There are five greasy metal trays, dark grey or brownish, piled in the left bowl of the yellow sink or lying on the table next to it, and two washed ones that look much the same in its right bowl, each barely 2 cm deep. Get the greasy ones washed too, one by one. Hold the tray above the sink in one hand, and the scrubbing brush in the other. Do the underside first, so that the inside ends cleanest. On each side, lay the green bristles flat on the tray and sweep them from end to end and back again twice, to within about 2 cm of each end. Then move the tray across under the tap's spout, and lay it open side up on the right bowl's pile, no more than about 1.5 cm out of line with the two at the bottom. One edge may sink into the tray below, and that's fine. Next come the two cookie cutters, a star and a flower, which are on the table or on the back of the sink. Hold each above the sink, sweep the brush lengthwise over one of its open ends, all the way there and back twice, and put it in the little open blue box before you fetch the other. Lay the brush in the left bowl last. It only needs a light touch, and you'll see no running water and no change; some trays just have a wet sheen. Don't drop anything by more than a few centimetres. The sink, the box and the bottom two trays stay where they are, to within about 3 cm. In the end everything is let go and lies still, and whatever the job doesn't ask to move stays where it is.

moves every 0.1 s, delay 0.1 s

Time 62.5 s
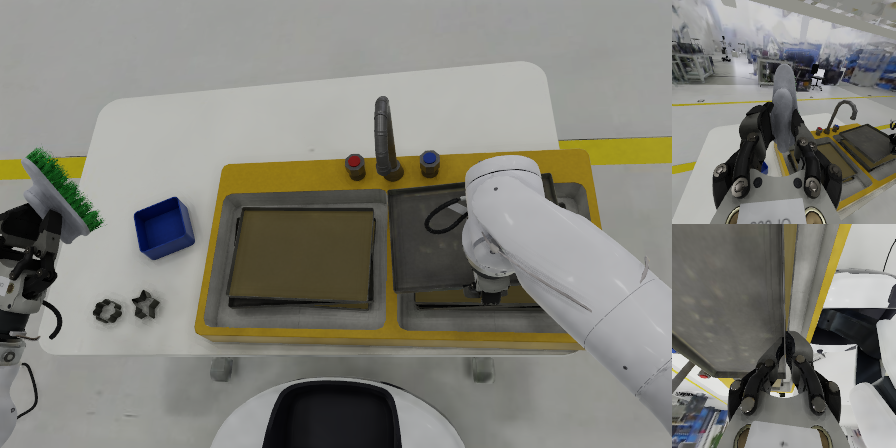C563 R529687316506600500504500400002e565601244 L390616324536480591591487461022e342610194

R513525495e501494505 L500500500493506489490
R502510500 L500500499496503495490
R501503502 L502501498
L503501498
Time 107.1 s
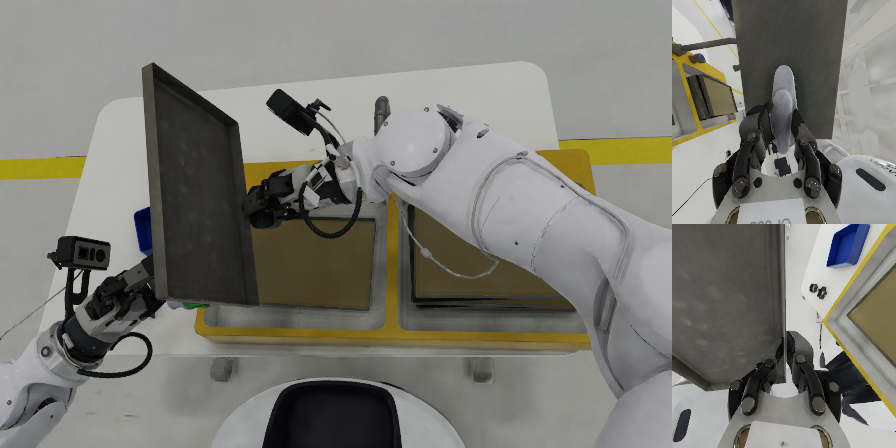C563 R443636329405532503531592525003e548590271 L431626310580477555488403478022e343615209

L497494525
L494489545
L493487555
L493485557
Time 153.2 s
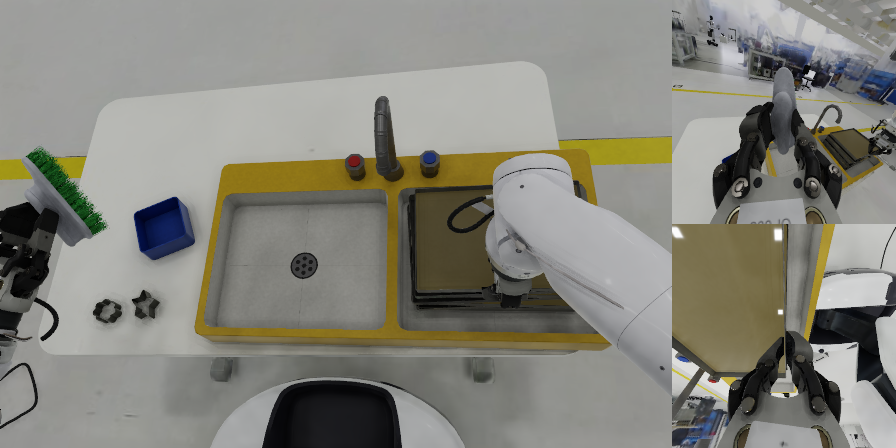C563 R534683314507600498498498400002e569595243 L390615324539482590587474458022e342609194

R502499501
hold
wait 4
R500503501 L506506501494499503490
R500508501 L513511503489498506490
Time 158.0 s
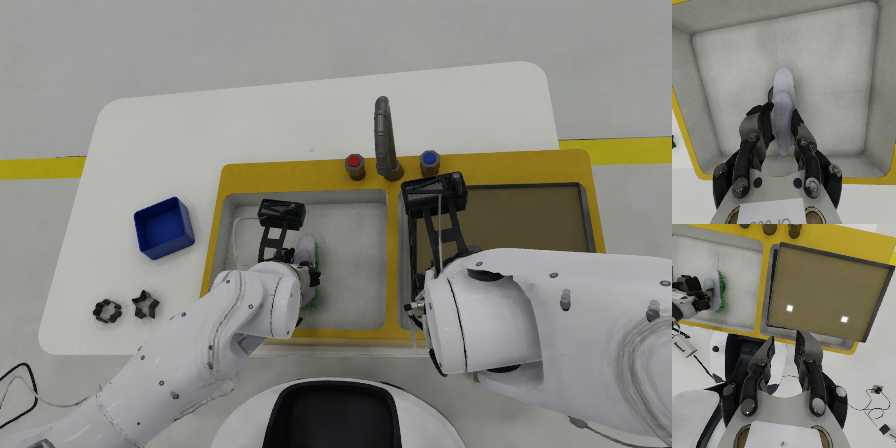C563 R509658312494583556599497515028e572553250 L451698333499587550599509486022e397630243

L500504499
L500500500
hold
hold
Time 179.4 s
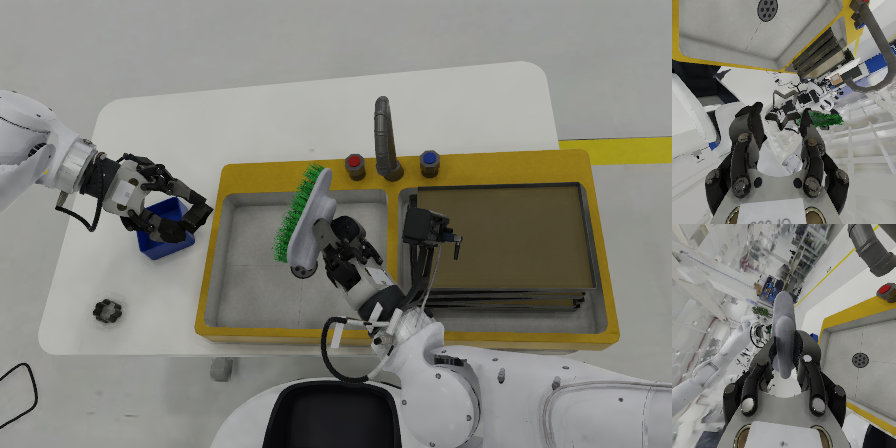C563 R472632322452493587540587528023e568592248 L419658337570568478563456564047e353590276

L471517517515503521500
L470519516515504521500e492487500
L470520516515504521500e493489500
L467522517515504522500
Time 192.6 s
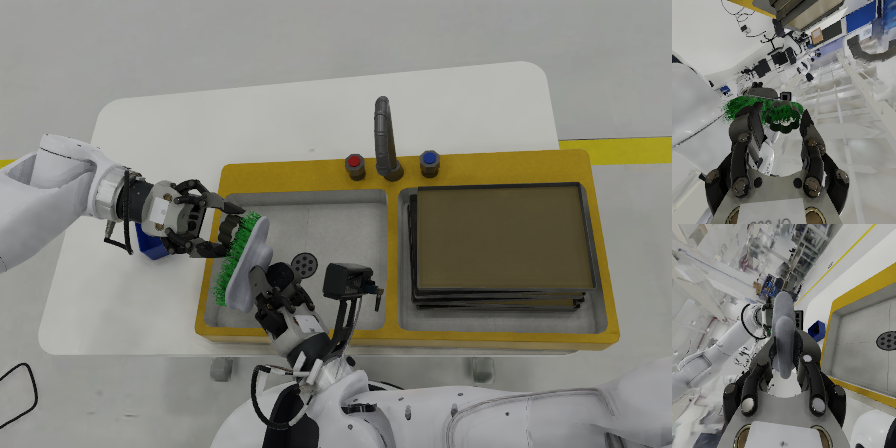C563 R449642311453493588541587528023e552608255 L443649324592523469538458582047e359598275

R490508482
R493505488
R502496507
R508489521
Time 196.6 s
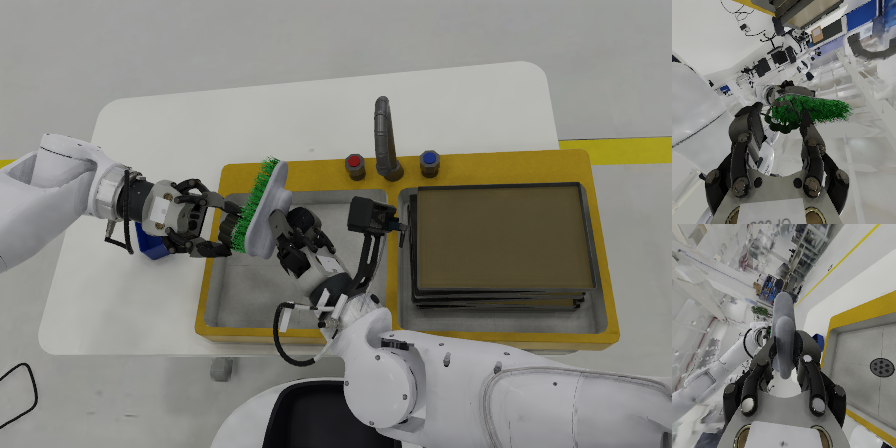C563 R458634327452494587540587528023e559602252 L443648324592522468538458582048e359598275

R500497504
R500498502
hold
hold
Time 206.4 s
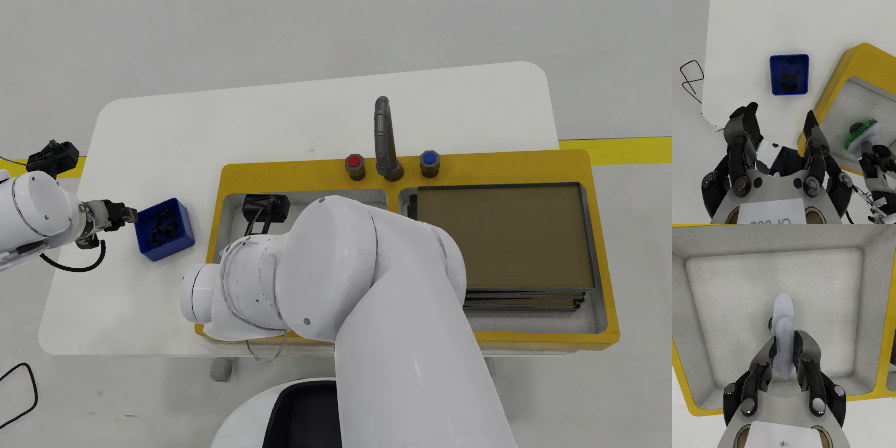C563 R447699334514582556599490489023e494585284 L378669345488592538595499532059e336579267

R500504498
R500504499
R500504499
R500504499
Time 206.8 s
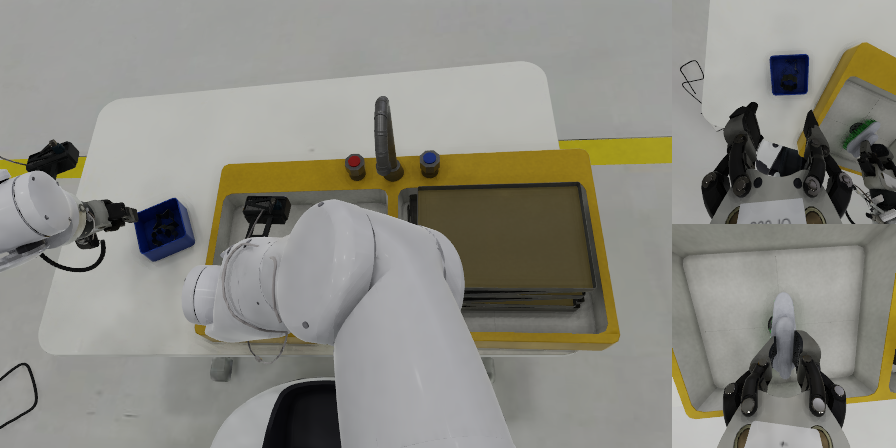C563 R447700334514582556599490490023e494586283 L378669345488592538595499532059e336579267

R500504498
R500500500
hold
hold
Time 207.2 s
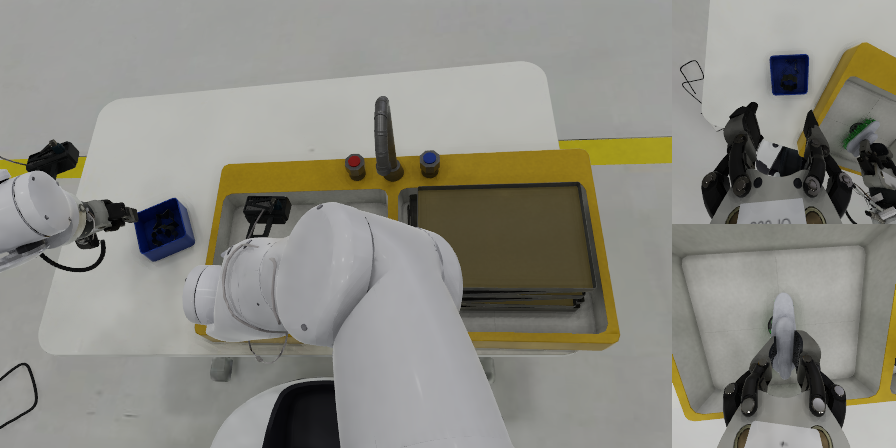C563 R447701335514582556599490490023e494586283 L378669345488592538595499532059e336579267

hold
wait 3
R500501500500500500526
R500501500500500500526
R500500500500500500522
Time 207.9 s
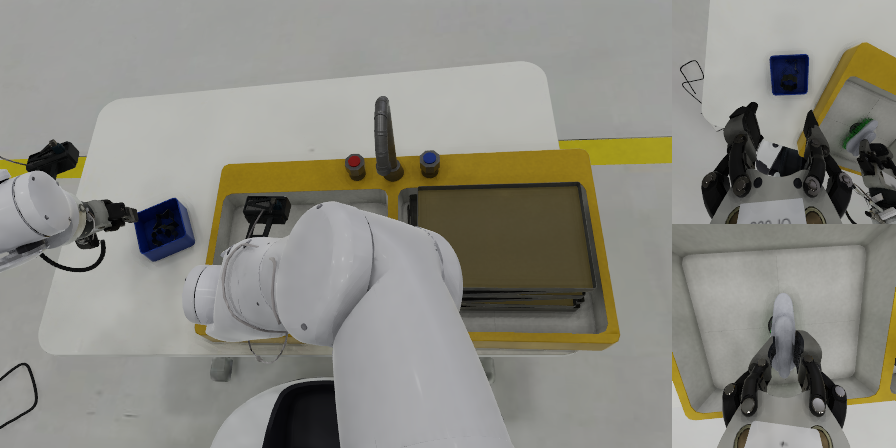C563 R447701335514582556599490490043e494586283 L378669345488592538595499532059e336579267

R500500500500500500506
hold
hold
hold
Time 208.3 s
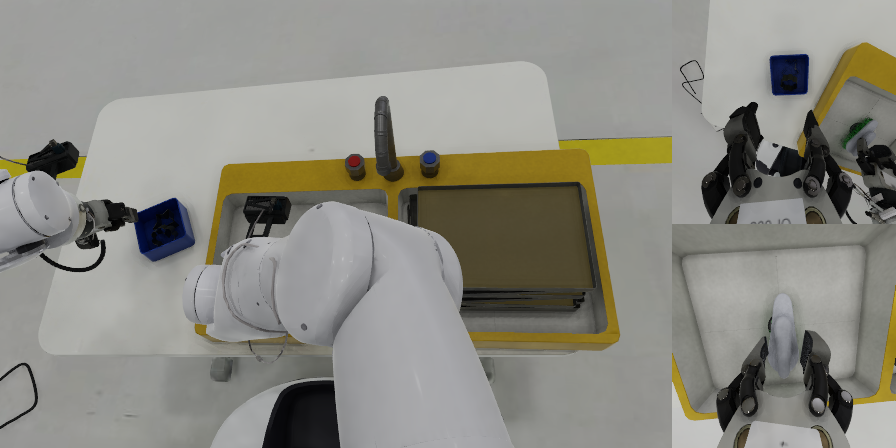C563 R447701335514582556599490490048e494585283 L378669345488592538595499532059e336579267

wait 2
R499490494
R498479487
R499463481
R501453478
R507447482
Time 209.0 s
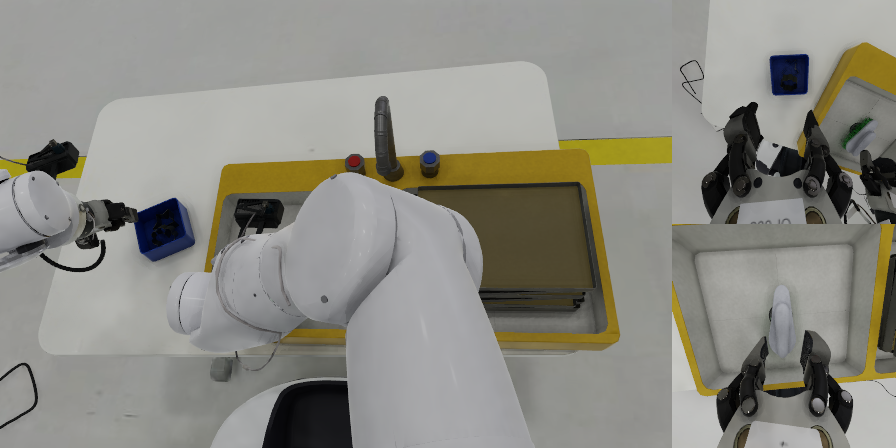C563 R447688327514582556599490489048e499576286 L378669345488592538595499532059e336579267

R513447485e516448507
R519446490e515442503
R523445494
R520455496
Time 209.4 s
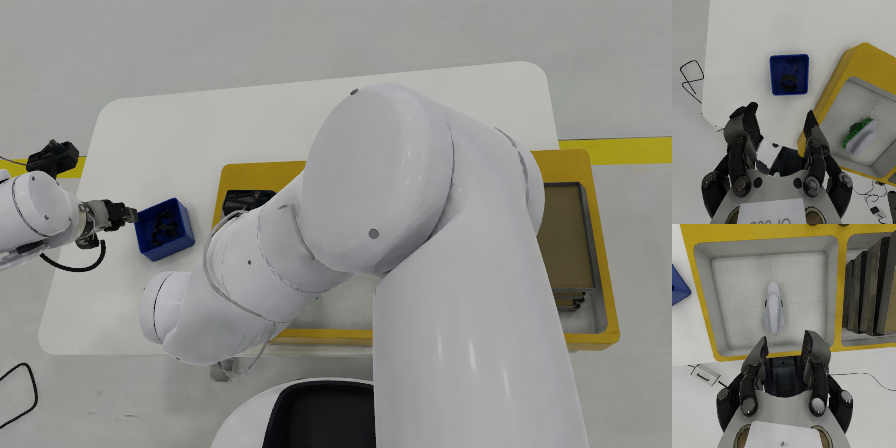C563 R452670321514582555599490490048e505560288 L378669345488592538595499532059e336579267

R515465496e508459493
R508481498e499473495
R504491502
hold
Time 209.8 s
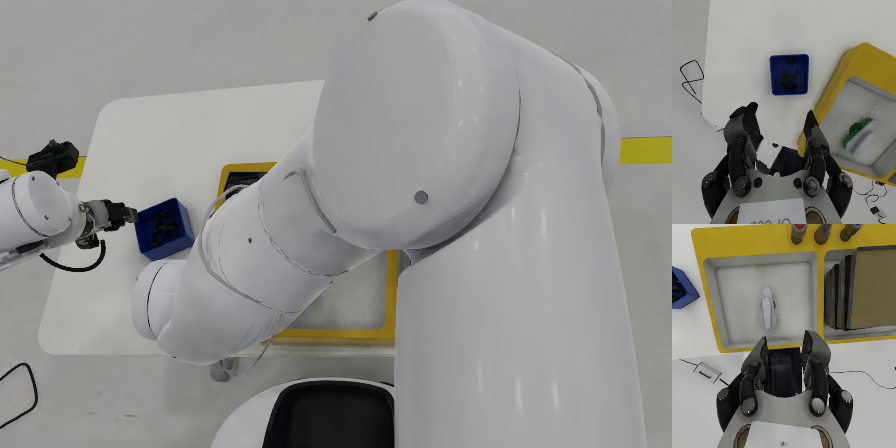C563 R457659320513582556599491490048e509547286 L378669345488592538595499532059e336579267

hold
hold
hold
hold
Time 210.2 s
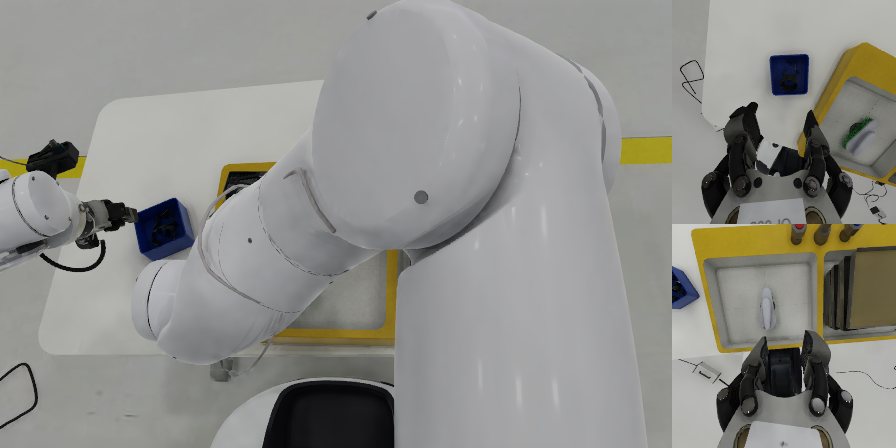C563 R457659320514582556599491490048e509547286 L378669345488592538595499532059e336579267

hold
hold
hold
hold
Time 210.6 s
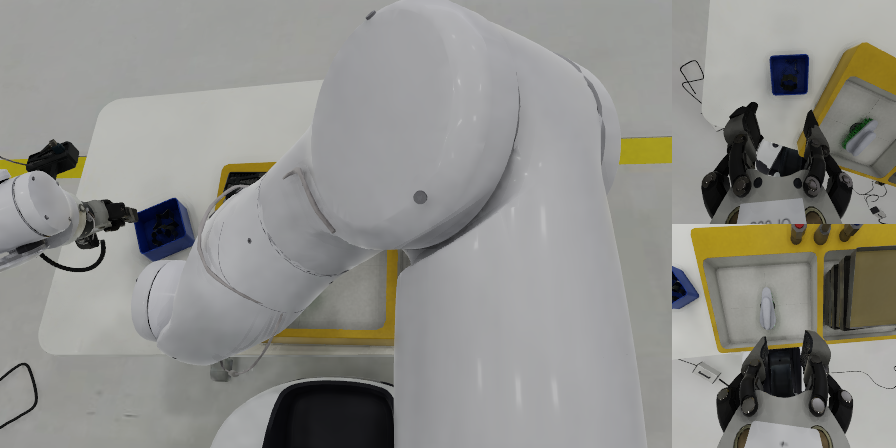C563 R457659320514582556599491490048e509547286 L378669345488592538595499532059e336579267

hold
hold
hold
hold
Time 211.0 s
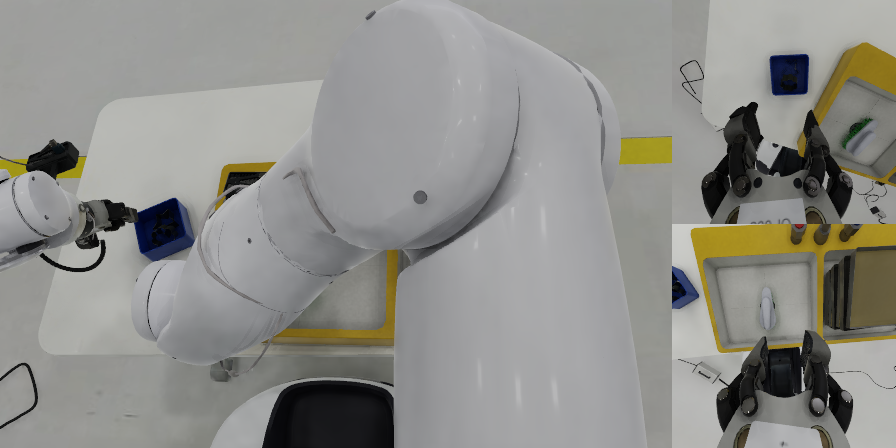C563 R457659320514582556599491490048e509547286 L378669345488592538595499532059e336579267

done
